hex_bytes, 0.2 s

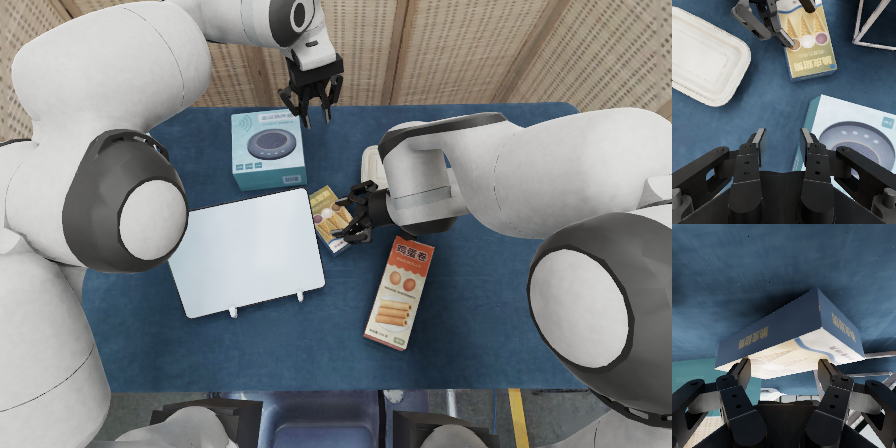R 7 778 337, -75 66 10, -14 0 -99, 66. L -43 664 524, 10 96 -26, -92 -1 -39, 34. Camera 826, 0 92 38, 100 0 0

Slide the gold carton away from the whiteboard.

81C8067E38227FE82037D8008008008008008009AD
